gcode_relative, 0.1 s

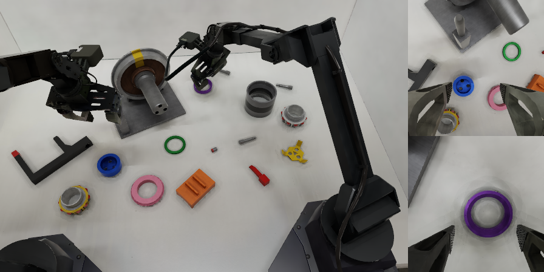R 546 -102 42, 15 18 -97, 72 -69 -1, 68. L 325 170 179, 18 -17 -97, -32 -94 11, 68. Camera -119 -3 715, 56 -8 -83, -15 -99 -1

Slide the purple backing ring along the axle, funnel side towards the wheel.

T1 G91 G1 X0.4 Y0.3 Z-2.4
